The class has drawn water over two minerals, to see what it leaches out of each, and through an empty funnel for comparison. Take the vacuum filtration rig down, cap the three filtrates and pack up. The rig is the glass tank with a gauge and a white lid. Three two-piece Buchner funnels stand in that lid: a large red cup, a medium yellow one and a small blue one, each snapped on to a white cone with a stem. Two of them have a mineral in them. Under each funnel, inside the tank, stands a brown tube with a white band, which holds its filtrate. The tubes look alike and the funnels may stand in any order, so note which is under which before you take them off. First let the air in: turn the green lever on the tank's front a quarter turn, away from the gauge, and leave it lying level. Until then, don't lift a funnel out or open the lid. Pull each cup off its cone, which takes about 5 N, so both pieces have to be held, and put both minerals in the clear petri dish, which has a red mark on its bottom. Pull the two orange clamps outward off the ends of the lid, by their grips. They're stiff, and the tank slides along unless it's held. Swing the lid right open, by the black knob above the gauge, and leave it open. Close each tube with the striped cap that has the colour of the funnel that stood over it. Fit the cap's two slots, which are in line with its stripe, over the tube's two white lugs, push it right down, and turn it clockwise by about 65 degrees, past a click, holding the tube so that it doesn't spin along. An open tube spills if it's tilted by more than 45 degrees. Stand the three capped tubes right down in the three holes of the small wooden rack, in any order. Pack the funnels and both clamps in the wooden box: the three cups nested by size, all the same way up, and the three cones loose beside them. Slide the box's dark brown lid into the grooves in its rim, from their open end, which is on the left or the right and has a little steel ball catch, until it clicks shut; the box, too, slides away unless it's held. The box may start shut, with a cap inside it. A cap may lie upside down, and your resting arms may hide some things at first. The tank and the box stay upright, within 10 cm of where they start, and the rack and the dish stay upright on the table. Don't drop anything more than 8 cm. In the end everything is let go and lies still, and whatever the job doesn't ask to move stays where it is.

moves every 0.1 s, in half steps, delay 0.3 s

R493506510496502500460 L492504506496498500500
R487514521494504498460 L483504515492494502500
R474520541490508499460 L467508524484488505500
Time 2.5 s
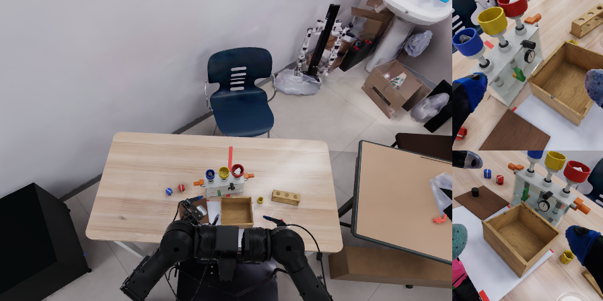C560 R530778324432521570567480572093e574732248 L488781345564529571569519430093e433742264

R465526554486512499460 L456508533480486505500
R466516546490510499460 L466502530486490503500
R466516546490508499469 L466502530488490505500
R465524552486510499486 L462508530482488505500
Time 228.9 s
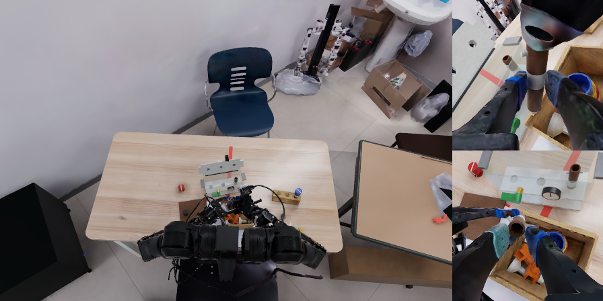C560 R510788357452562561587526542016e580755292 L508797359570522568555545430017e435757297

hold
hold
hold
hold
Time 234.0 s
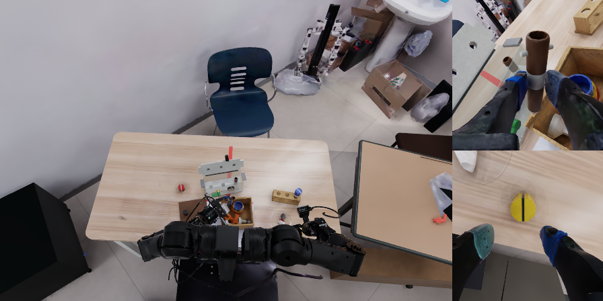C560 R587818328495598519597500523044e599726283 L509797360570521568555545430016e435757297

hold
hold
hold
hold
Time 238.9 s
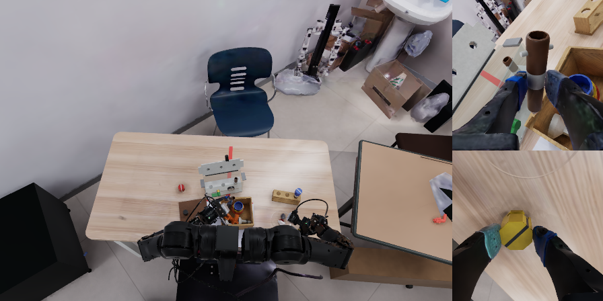C560 R587829329485598510553499585029e596735290 L509797360570521568555545430016e435756297

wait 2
R500490500 L500500498498506502490
R500480500 L502500498496510502490
R486458503502498502490 L500498500492520506490
R470446504502496504490 L504496498488528507490
R451444513506492508490 L500494504490526509490
R441452513507488510490 L502494504492522506490
R439458511507488510490 L502494502492520506490
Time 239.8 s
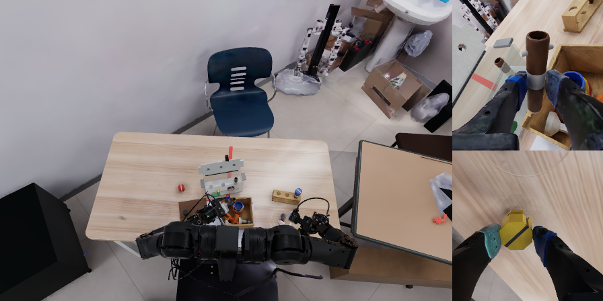C560 R586824330484598511553499585029e598731289 L509798359576527559546543422017e433755299

R441460513506490508490 L502496500492520506490
R437460514506490508490 L500496502492518506490
R433458516509490510490 L500498502492518504490
R457472514506492508490 L498500504494510504490
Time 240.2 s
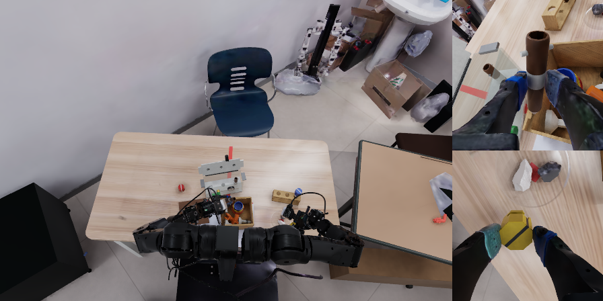C560 R576814333479597515548497588029e600725289 L510797358583534544530539413017e431752304

R459470516506492508490 L496498504496506502490
R449464517508492508490 L500498500496508502490
R431456520511490509490 L498500500496508502490
R457470512506492506490
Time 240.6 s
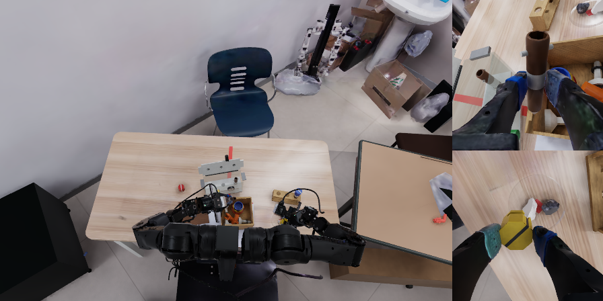C560 R566808336473595518543495590029e600723290 L510797358586539533519536409017e431751308

R457470516506492508490
R447464517506492508490
R429454520511490511490
R453470513506492508490
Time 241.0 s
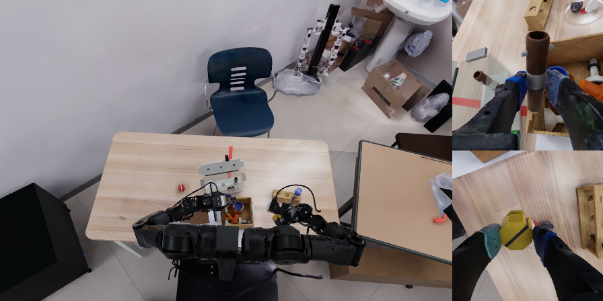C560 R557801338469593521539493592029e600723290 L510797358587541529515535407017e431750309

R455470513506492508490
R447464517508490508490
R431454520511488511490
R455470513506492508490
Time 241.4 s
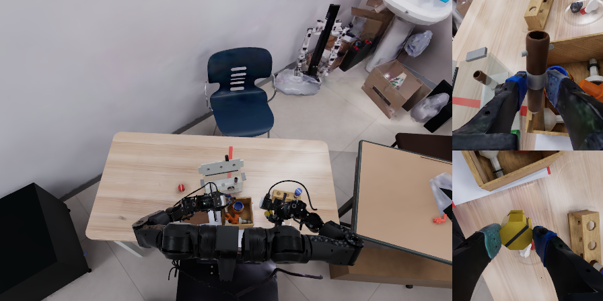C560 R548795341463590523535490593029e599727291 L510797358587540529515534407017e431750309

R457468512506492508490
R449464515508490508490e489524525
R431454518511488511490
R457472510506492506490
